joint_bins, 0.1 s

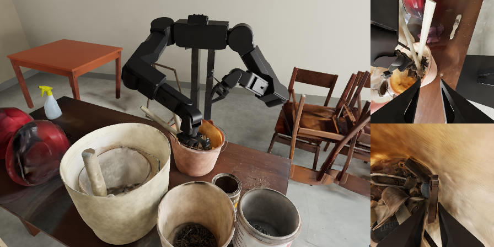R joints -75 3 112 -77 -77 -23 67, 457 37 110, 18 -9 -98, 83 -52 20, 26. L joints 4 -37 -19 141 38 -37 -72, 237 100 256, 42 -60 -68, -90 -18 -40, 40. Camera 1219 214 798, -80 -20 -56, -24 97 0

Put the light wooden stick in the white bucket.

129 127 128 129 128 128 128 65 128 128 128 128 128 128 128 103
